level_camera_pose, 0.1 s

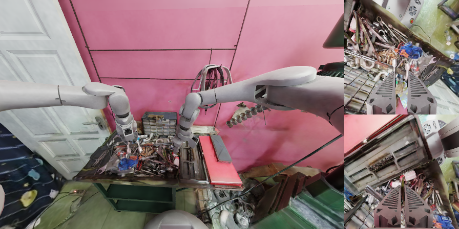R 25 552 438, -17 98 11, -52 0 -85, 10. L -263 458 448, -13 97 22, -87 0 -50, 42. Base. Camera 649, 0 50 86, 100 0 0
R506638359483598511448500415010 L434615362487597522413500450042 B500500500

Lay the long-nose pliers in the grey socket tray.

R506635359483598511448500415000 L434615362487597522413500450041
